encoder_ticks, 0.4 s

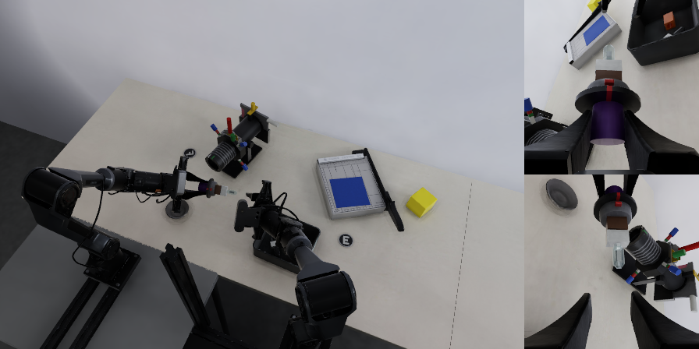R joints 38 79 -32 -64 -20 -5, 260 -33 181, 46 69 -55, 71 9 70, 35. L joints -2 79 -21 77 -47 4, 269 120 165, 49 -74 -47, -78 -12 -62, 28. Camera -275 -278 1154, 54 21 -82, 36 -93 0
2485,2946,1683,1317,1819,1994,35,2027,2950,1806,2923,1514,2098,28

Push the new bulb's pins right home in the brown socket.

2422,3068,1578,1163,1595,2141,36,2027,2950,1806,2923,1514,2098,0
